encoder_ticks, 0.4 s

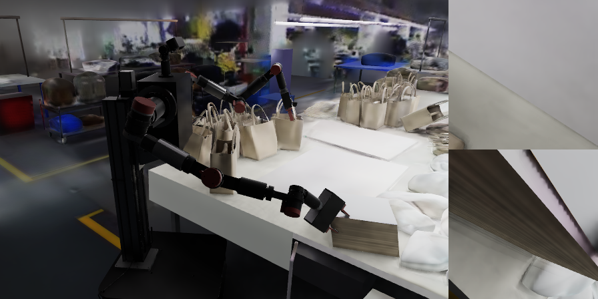R joints 156 -78 -114 -14 70 44 -149, 732 -291 120, 66 40 -64, 54 33 77, 69. L joints -149 -78 102 -76 -20 113 -9, 595 468 339, 32 -2 -95, -2 -100 2, 70. Camera 397 -1435 821, -9 93 -34, 99 10 0
3829,1161,747,1885,2843,2552,349,69,356,1163,3211,1185,1820,3336,1944,70

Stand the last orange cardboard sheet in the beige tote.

3758,1199,732,1717,2786,2591,474,70,356,1163,3211,1185,1820,3336,1944,70
